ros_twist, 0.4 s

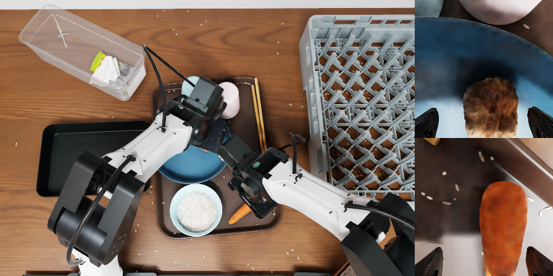R 205 -66 29, 0 1 -100, -76 -65 0, 61. L 355 42 42, 23 -19 -95, -35 -93 10, 64. Camera 49 30 889, 33 1 -94, 0 -100 -1

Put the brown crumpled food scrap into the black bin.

right_twist: {linear: {x: -0.002, y: -0.002, z: 0.000}, angular: {x: 0.00, y: 0.00, z: 0.00}}
right_gripper: {position: 0.060}
left_twist: {linear: {x: -0.001, y: 0.002, z: -0.001}, angular: {x: -0.01, y: 0.02, z: 0.02}}
left_gripper: {position: 0.064}
